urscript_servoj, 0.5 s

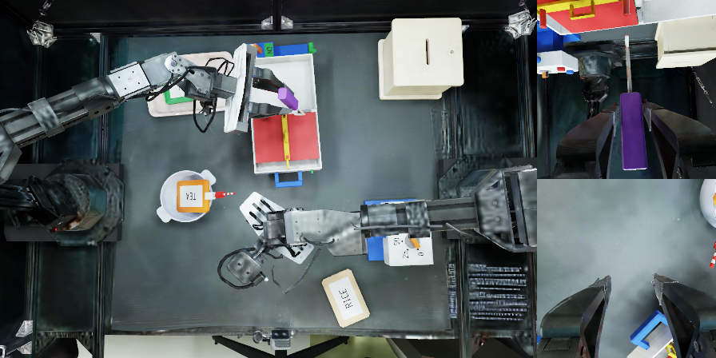R joints 5 20 -5 3 60 -42, -53 26 128, -6 23 -97, 69 71 12, 39. L joints 34 6 18 113 -37 87, 181 -16 222, -10 -83 -54, 99 -11 -1, 20. Camera -9 5 871, 7 2 -100, -1 -100 -2
servoj([0.0871, 0.3424, -0.0798, 0.0471, 1.0509, -0.7318]) # right
rq_move(97) # right
servoj([0.5939, 0.1076, 0.3144, 1.9690, -0.6540, 1.5144]) # left
rq_move(173) # left

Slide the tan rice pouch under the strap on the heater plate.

servoj([0.3549, 0.2306, 0.2508, 0.0006, 1.0251, -1.3277]) # right
rq_move(94) # right
servoj([0.5008, 0.0585, 0.3990, 1.9119, -0.5704, 1.5401]) # left
rq_move(255) # left
